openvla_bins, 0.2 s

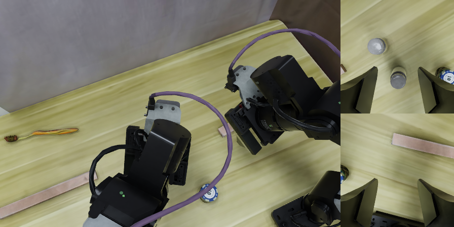R 179 39 640, -33 6 94, 73 -61 30, 64. L -26 95 603, 6 -28 96, 99 12 -2, 66. Camera 702, 0 -43 -90

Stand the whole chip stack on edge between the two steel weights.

135 120 131 128 135 139 187 142 138 126 147 132 132 193
